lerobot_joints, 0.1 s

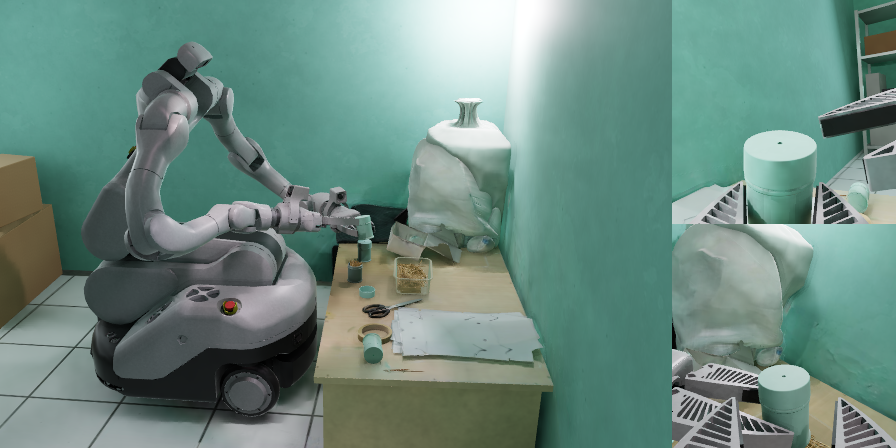R joints -51 -55 -55 -141 22 -18 -31, 440 58 226, 80 56 -21, 60 -77 23, 68. L joints 51 47 33 -75 -47 -41 -47, 487 90 187, 49 -87 6, -86 -50 -8, 48. Camera 584 -1770 887, -9 93 -34, 100 10 0
{"right_j1.pos": -51.2, "right_j2.pos": -55.1, "right_j3.pos": -54.8, "right_j4.pos": -140.8, "right_j5.pos": 22.0, "right_j6.pos": -18.4, "right_j7.pos": -31.1, "right_grip.pos": 56, "left_j1.pos": 50.9, "left_j2.pos": 46.7, "left_j3.pos": 32.6, "left_j4.pos": -75.0, "left_j5.pos": -46.7, "left_j6.pos": -40.5, "left_j7.pos": -47.5, "left_grip.pos": 40}

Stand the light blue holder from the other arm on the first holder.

{"right_j1.pos": -52.6, "right_j2.pos": -58.3, "right_j3.pos": -51.6, "right_j4.pos": -143.8, "right_j5.pos": 28.9, "right_j6.pos": -21.3, "right_j7.pos": -32.8, "right_grip.pos": 73, "left_j1.pos": 54.7, "left_j2.pos": 49.5, "left_j3.pos": 31.2, "left_j4.pos": -78.3, "left_j5.pos": -46.7, "left_j6.pos": -40.2, "left_j7.pos": -43.3, "left_grip.pos": 27}
